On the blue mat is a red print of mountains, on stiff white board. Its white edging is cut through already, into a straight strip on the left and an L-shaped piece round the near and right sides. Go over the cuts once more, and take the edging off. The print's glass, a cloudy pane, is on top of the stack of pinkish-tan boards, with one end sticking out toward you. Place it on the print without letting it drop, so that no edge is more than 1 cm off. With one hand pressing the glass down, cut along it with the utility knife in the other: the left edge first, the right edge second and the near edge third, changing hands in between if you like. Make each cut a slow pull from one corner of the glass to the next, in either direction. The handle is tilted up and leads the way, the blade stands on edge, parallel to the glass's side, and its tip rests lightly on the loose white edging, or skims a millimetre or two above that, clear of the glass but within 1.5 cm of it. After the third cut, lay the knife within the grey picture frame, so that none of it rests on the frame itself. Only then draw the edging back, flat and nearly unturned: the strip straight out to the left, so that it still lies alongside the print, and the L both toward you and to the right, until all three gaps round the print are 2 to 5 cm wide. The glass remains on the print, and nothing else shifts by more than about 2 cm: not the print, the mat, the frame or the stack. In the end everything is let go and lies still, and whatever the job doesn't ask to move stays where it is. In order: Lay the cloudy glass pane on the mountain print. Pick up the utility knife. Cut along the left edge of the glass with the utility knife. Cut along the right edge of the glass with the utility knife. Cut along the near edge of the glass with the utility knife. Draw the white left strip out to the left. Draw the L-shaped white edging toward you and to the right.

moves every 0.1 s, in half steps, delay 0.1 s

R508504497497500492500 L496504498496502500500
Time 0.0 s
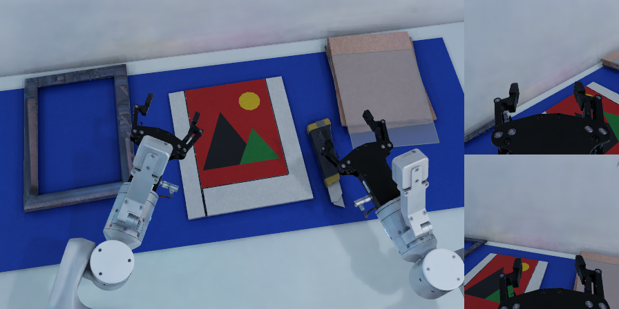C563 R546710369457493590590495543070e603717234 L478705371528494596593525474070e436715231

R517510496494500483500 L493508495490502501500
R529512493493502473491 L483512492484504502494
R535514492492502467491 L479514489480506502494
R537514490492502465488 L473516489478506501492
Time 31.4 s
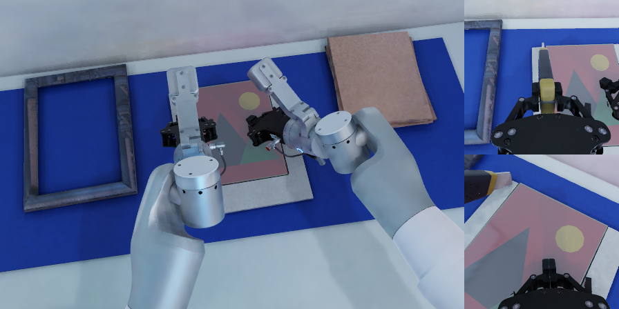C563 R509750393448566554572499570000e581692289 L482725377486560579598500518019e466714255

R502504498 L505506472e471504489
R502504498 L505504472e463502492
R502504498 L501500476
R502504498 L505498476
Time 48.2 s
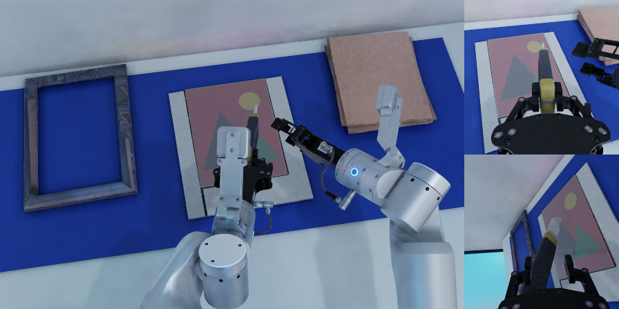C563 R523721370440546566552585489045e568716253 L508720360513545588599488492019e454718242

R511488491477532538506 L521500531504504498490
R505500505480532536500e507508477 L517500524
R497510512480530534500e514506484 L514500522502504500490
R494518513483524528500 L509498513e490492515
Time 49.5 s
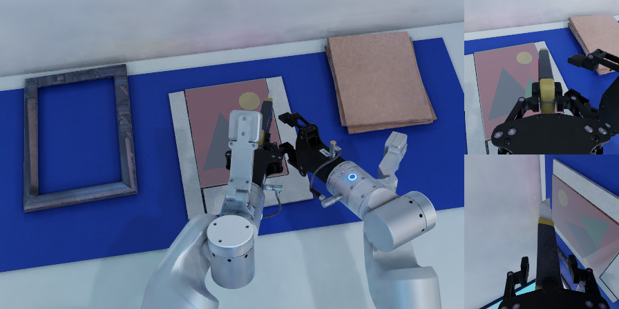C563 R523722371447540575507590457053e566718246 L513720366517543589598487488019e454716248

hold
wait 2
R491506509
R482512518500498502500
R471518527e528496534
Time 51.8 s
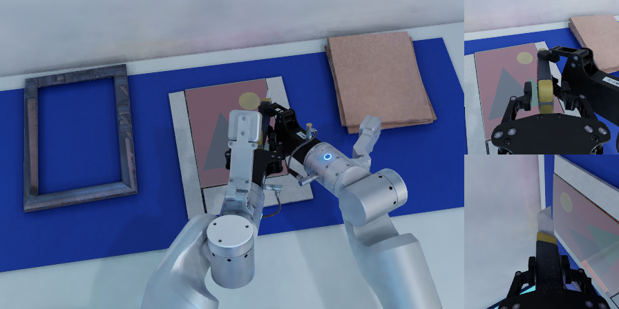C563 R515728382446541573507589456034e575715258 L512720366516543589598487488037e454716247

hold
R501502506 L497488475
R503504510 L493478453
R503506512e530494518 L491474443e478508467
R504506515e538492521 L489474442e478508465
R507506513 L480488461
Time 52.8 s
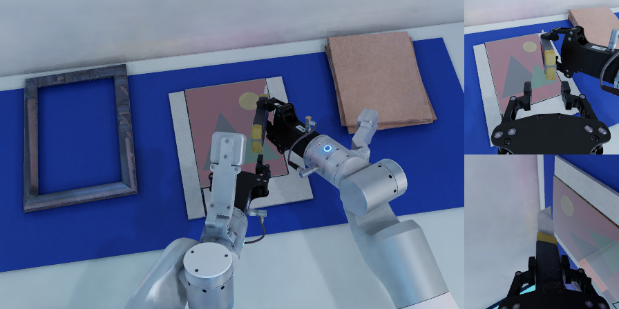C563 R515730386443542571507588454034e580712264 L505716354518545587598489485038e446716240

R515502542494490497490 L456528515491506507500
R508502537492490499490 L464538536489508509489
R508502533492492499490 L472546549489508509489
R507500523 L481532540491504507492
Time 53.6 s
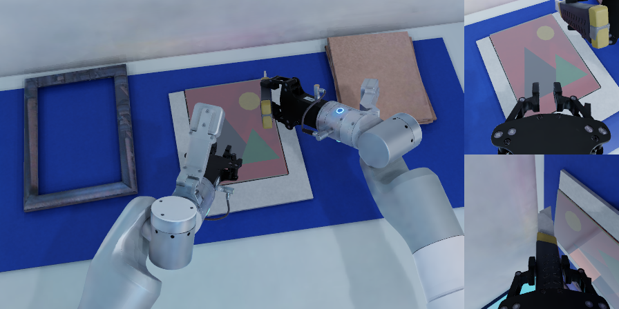C563 R517731396435547560512584447034e583701280 L497731367522558578597496475017e439709251

R506504519496494500490 L495546558489508507491
R504506517 L496542550491506507495
R502504514498496500490 L495538544493504507493
R499504510 L500538534495504505494
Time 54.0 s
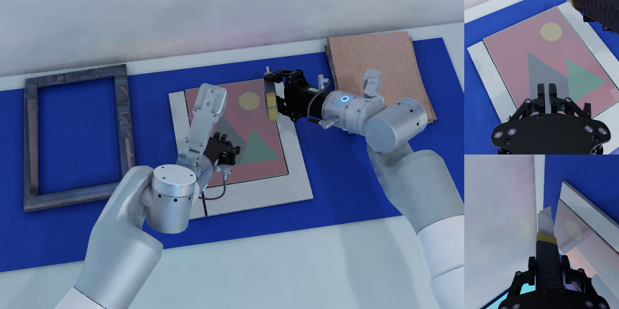C563 R518733400433549556514583446034e583696286 L496739377524564573595498470003e441703260

R501504510496498500490 L499532528496504504500
R497502506 L500520516
R499502506498498500490 L501518512
R500506504 L503520508
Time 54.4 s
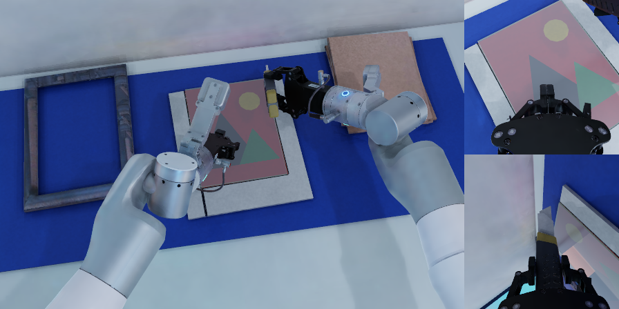C563 R518733402432550554515582444034e582693289 L496745382524566571595499468000e443701264

R500506504500498500490 L501522506
R498504504 L501516506
R500506502 L502514504
R498506500 L502514502
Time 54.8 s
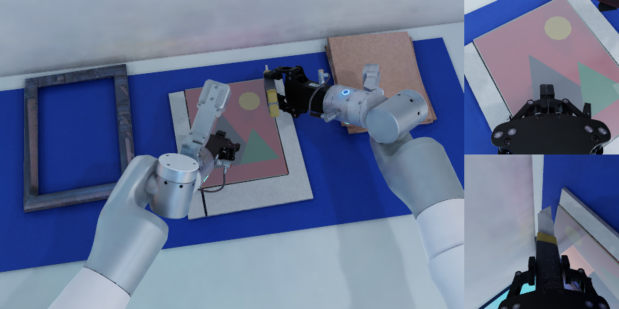C563 R518734402432550554516582444034e581691290 L496748383524566571595499468000e444701265

R498508500 L502516502
R498506500 L504514502
L502514500
L500512498
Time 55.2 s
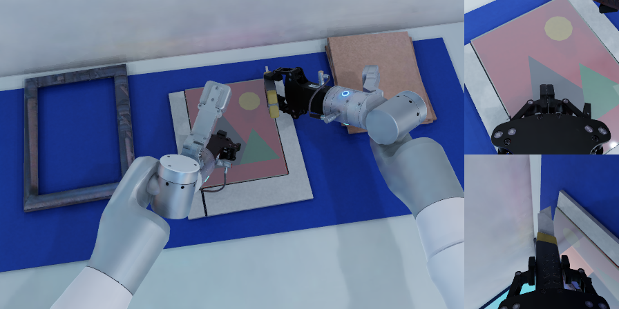C563 R518736403432550554516582444034e581690290 L497750384524566571595499468000e445701266

L498512496
L499512494
L499512494
L498512496
L498510496
L499510494
L499512494
R500504500 L499512494
R502506500498500500490 L499510494
R504508500 L499510494
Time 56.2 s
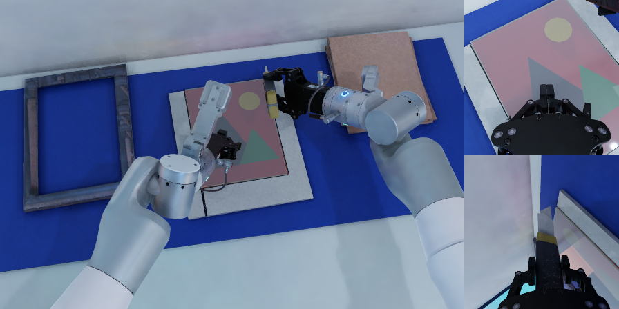C563 R518736402432550554516582444034e581690291 L497750384525565572595499468000e445701266

R504508500 L499512494
R504506500 L499512494
R502504500 L499510494
R502500496498500500490 L499510494
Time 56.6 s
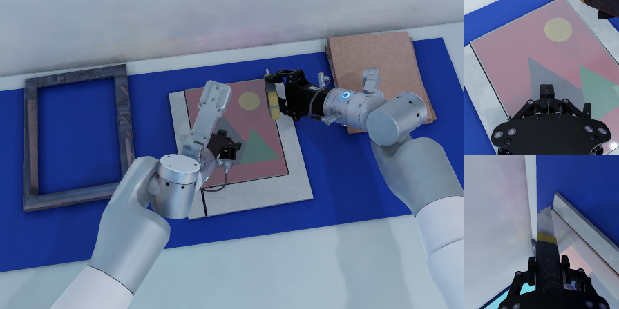C563 R519737403432550553516581444034e581690291 L497750384525565572595499468000e445701266

R503500490 L499512494
R506500485 L499512494
R512504479500500500490 L499510494
R511504477 L499510494
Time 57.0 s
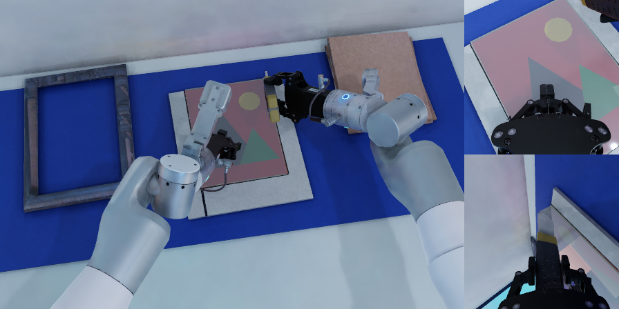C563 R519737400431550552517581444034e582693289 L497750384525565572595499468000e445701266

R513506477500498500490 L499512494
R511504475 L499512494
R513504475 L499510494
R511504475 L499510494
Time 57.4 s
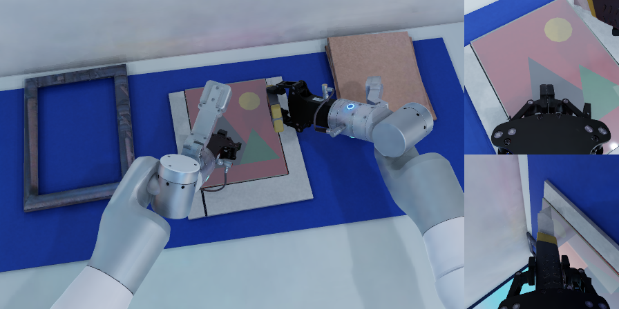C563 R520737395430550551517581444034e585697285 L497750384525565572595499468000e445701266

R511504475498498500490 L499512494
R511504475 L499512494
R513502477 L499510494
R511504477 L499510494
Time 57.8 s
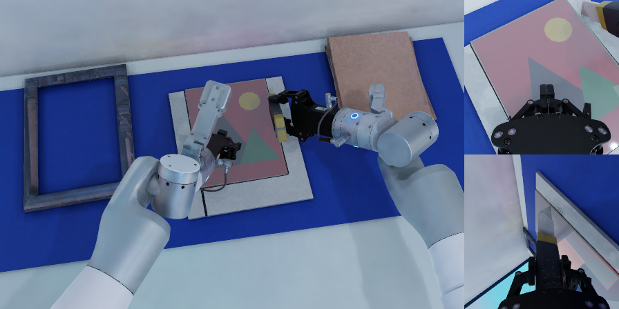C563 R521737390430550550518581444034e588701280 L497750384525565572595499468000e445701266

R511504477 L499512494
R511502475500498500490e499520476 L499512494
R513502475e497520475 L499510494
R509500477 L499510494
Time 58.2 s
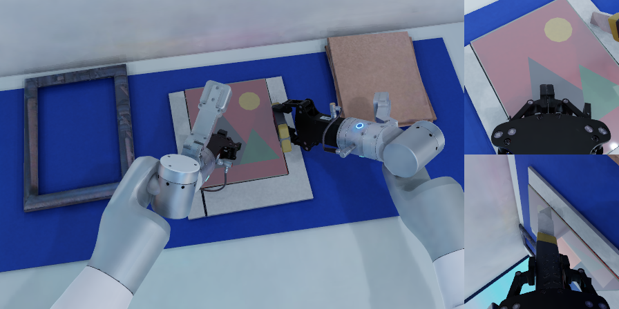C563 R523737386430551550519581444034e589704276 L497750384525565572595499468000e445701266

R507502475 L499512494
R509504475498498500490 L499512494
R511504475 L499510494
R511502477 L499510494
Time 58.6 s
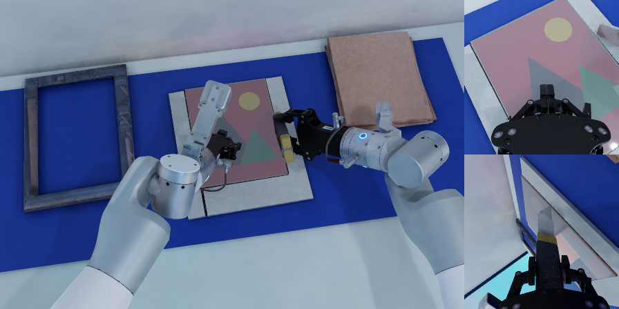C563 R523737381429551548520581444034e590707272 L497750384525565572595499468000e445701266

R511502475 L499512494
R513504475500500500490e497516473 L499512494
R513504475e493516475 L499510494
R507502475 L499510494
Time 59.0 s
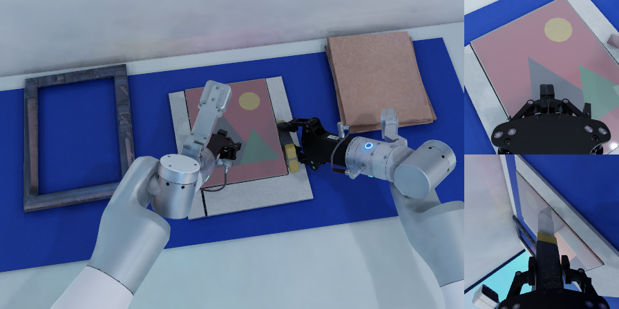C563 R525737377429551548520581445034e591710268 L497750384525565572595499468000e445701266

R505502474 L499510494
R507502475 L499512494
R509502475 L499512494
R511504475 L499510494
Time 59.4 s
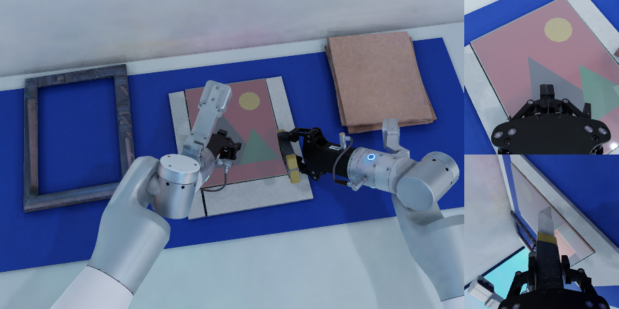C563 R525737372428550548520581445034e591712263 L497750384525565572595499468000e445701266

R511504475 L499510494
R511504475e495512475 L499510494
R511502477e493512475 L499512494
R505500474 L499512494
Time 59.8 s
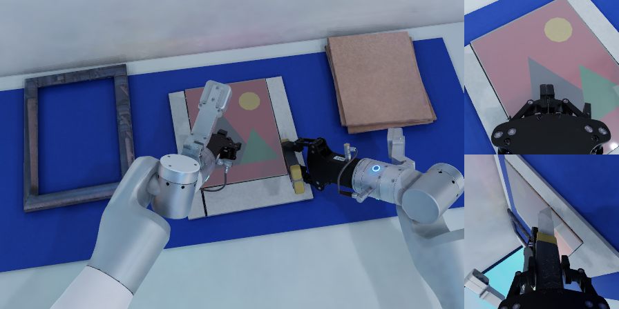C563 R527737367428551548520581445034e592714258 L497750384525565572595499468000e445701266

R507502475 L499510494
R507504475 L499510494
R509504475 L499512494
R511502475 L499512494
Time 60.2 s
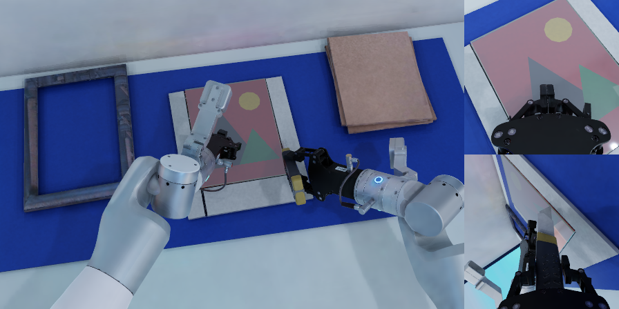C563 R527737362428550548520581445034e592716254 L497750384525565572595499468000e445701266

R511504475 L499510494
R511504475 L499510494
R509504473 L499512494
R509502475e495508473 L499512494
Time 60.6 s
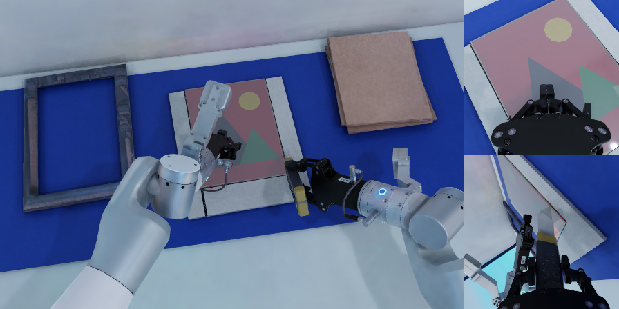C563 R528737357428550548520581445034e593717249 L497750384525565572595499468000e445701266

R509504475e493508475 L499510494
R507502475 L499510494
R507502473 L499512494
R507502475 L499512494
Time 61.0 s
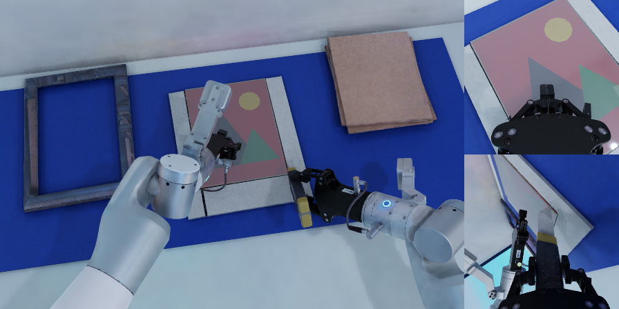C563 R529737353428550548520581445034e592718244 L497750384525565572595499468000e445701266

R509502477 L499510494
R508504487 L499510494
R507500493 L499512494
R506494497 L499512494
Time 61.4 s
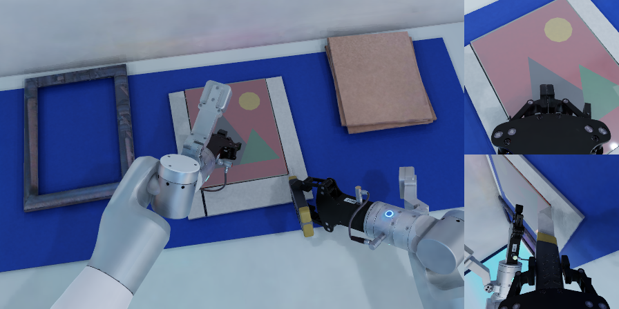C563 R529737349428550548520581445034e593719241 L497750384525565572595499468000e445701266

R506484497 L499510494
R506478499 L499510494
R504484500 L499512494
R504492502 L499512494
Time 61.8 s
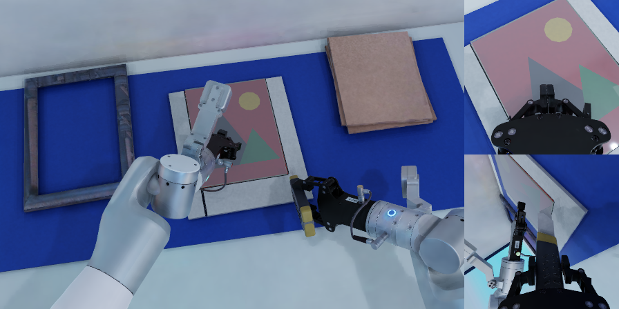C563 R529734348428550548520581445034e593719241 L497750384525565572595499468000e445701266

R504498500 L499510494
R504500500 L499510494
R504500500 L499512494
R504500500 L499512494
L499510494
L499510494
L499512494
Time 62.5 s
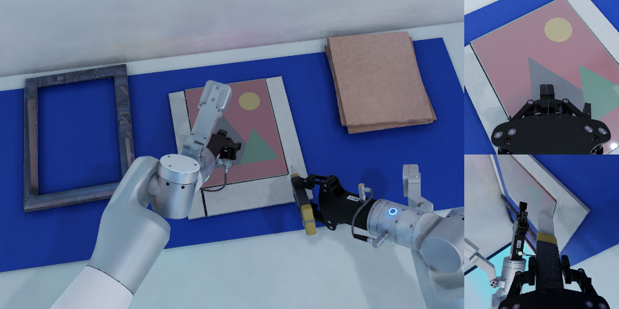C563 R530734349428551548520581445034e593719241 L497750384525565572595499468000e445701266

L499510494
R500496502 L497494492
R500492502 L497478488
R494486517504504500490 L496454481
R486484533506508499490 L499434476504498498500
R480486536506508501490 L502432466507496495514
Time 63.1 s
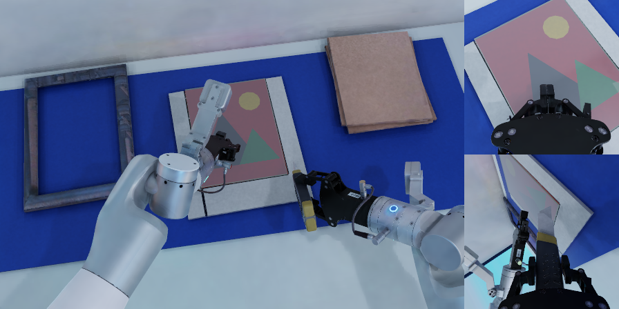C563 R530732351430551550519581445034e593718242 L496745381524567571595500468000e443701264

R478488534504506500490 L505438456507494493510
R483492528504506500490 L503450460507494495507
R480490532506506501490e498496520 L505452456509494493509
R478494536506508501490e499496522 L504450448509494493509
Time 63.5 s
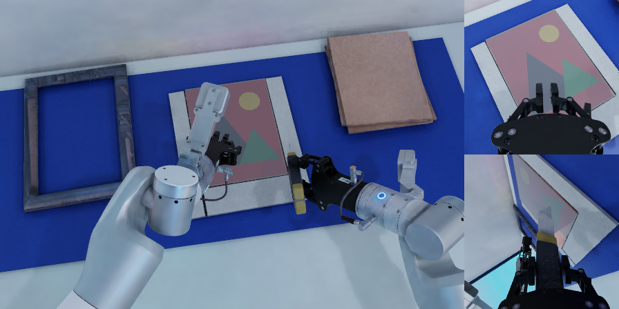C563 R527730358433549556516583447034e589718246 L497733373523563575596498472010e440705257

R479496538506508499490 L507448442507494493507
R485498522 L504466466505496495500
R483496524504506500490 L504466466507494495510
R480496534504510500490 L501458456507492493510e492512469
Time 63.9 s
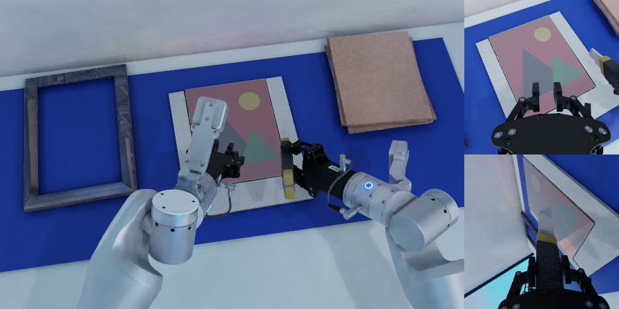C563 R525730364436547561514585449034e589718249 L497725364522559578597496476019e440709250

R473494539506508501490e497492528 L511446443509494491507e490512465
R481494524e512492521 L502466468506496497500
R485498528504506498490 L510468467507494495510
R481496540506510499490 L509458459509490493510
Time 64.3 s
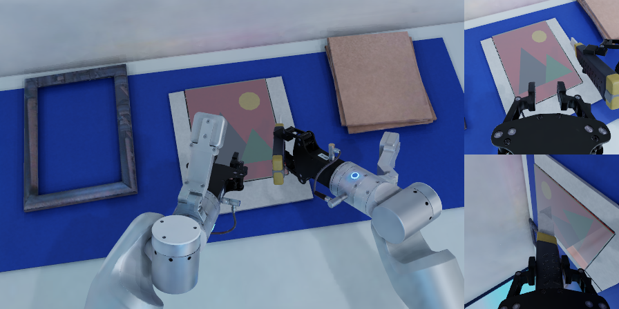C563 R522729370440545566511587451034e587717253 L498718356520554582598494480029e439712245

R478494530504506500490 L518464464507496491506e500508480
R481494528504506500490e499492524 L524480481507496493500e503504492
R482496534506508501490e501490526 L527488491507494495500
R483498528504506498490 L538496498505496495500
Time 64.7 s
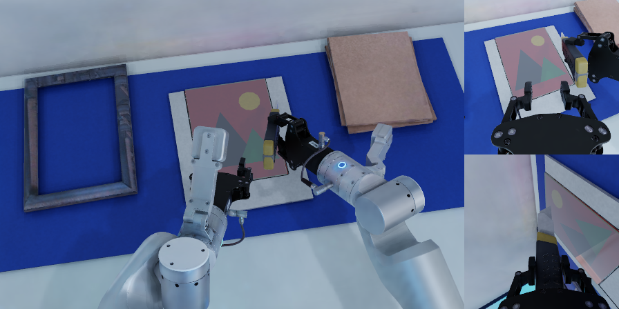C563 R519728377444542571507588453034e585716257 L501713351518549585598490485036e441714242

R488500519 L531504508504496496500
R488496513502502500490 L525510511
R491496511 L519506510
R491498505e515494512 L511500507
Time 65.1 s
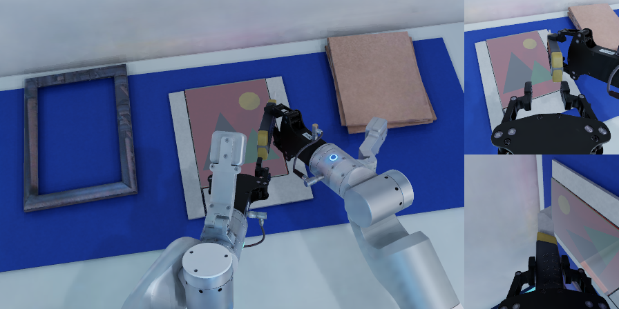C563 R517728381447542574507589454034e585714260 L507714352518547586598489486036e445715243

R494498501e521494511 L509500507502498498500
L509500507
L513504508
L513500510502498498500
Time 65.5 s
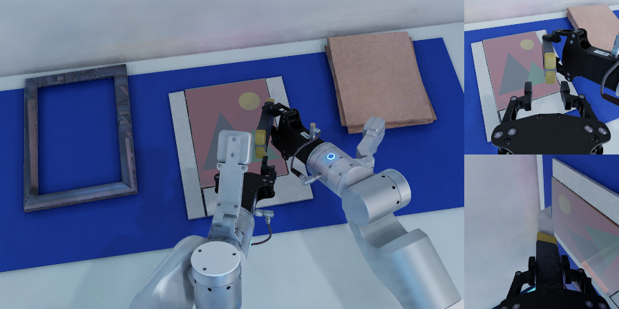C563 R517728381447542574507589454034e586714261 L509715353517547587598488487036e446715243

L511500507
L505500505
Re512496503 L502498502
Re512498503 L500496502
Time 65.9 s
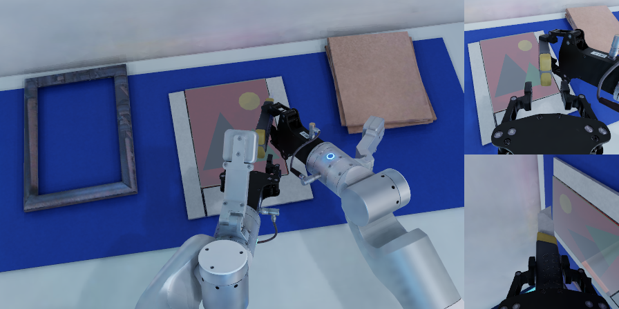C563 R516728381447541574506589455034e587714262 L511716354517546587598488487036e448715244

L500496502
L500496502
L500496502
L500496500
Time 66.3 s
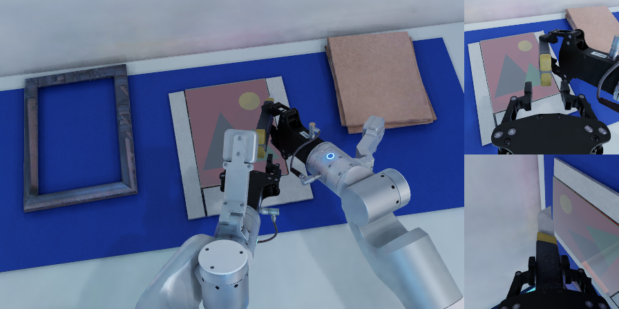C563 R516728381447541574507589455034e588713262 L511715354517546587598488487036e448715244

hold
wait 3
L503504512
L505510525
L506520535
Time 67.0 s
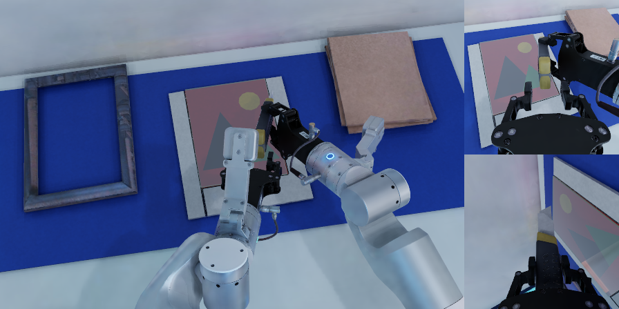C563 R516728381447541574507589455034e588713262 L511716356517545587598487487036e448715246

L506522539
L504522539
L504520535
L505516527
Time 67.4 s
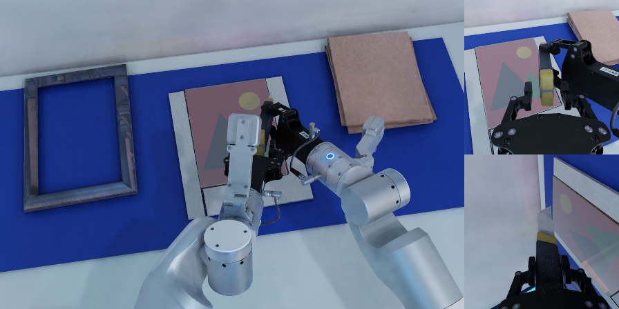C563 R516728381447541574507589455034e588713262 L512719363517545587598487487036e450714249

Re514496504 L504514519
Re514496504 L503508510500500500464
L502504504498500500464
L500502500498500500476
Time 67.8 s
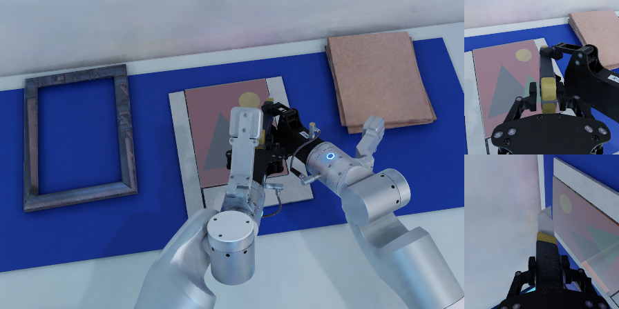C563 R516728381447541574507589455034e589713263 L513721366517545587598487488022e451713251

L500502500500500500482
L500502500500500500482
L500502500500500500482
R498502500502500500520
R498502500502500500520
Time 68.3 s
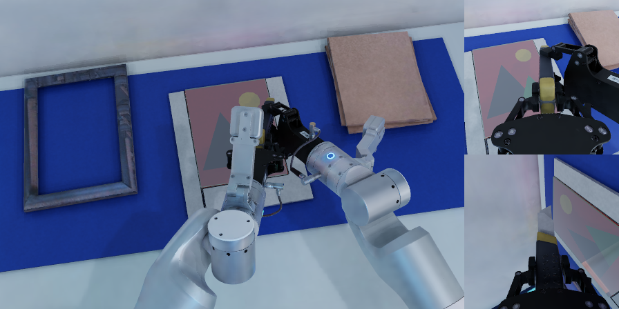C563 R516728382447541574506589455034e589713263 L513721366517546587598487488019e451713252

R500502498500500500518
R502502498500500500505
hold
hold
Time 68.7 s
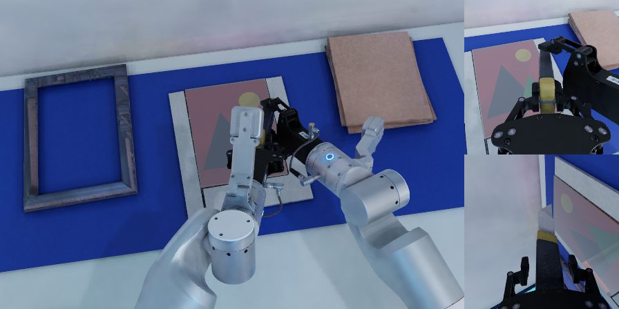C563 R516728381447541574506589456052e590713262 L513721366517546587598487488019e451713252

hold
R514490482
R527478463
R536474454
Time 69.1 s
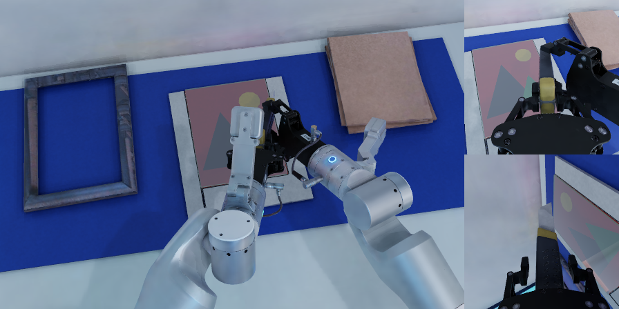C563 R518726379446541574507589456052e591713261 L513721366517546587598487488019e451713252

R536474452
R528484467 L493500495498504500490
R520492482 L487498490498508502490
R520494488 L472492483497514506490
